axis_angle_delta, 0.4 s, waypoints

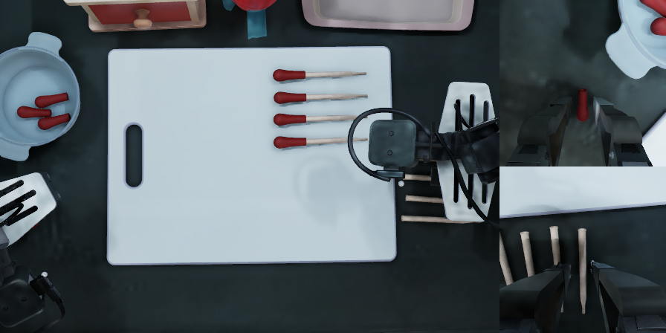R -78 -257 15, -1 1 -100, 100 -9 -1, 15. L -130 262 16, 0 -1 -100, 47 -88 1, 23. Camera -129 -5 714, 7 -2 -100, -2 -100 2

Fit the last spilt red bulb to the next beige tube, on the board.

right position: -0.1 -0.2 -0.2; rotation: -0.77 -0.24 0.59 0.4; gripper: 0.2
left position: -0.2 0.0 -0.2; rotation: -0.26 0.05 -0.96 0.2; gripper: 0.7
